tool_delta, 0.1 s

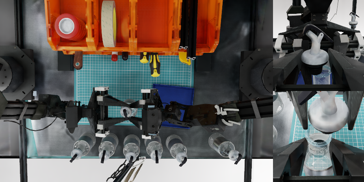R -24 743 -116, -86 51 -2, -2 1 100, 27. L -30 687 -109, 98 -21 0, 0 2 -100, 31. Camera 866, 0 100 -7, 100 0 0

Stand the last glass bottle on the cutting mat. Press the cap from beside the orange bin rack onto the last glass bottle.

R496502500499498500487 L508506508501499497488
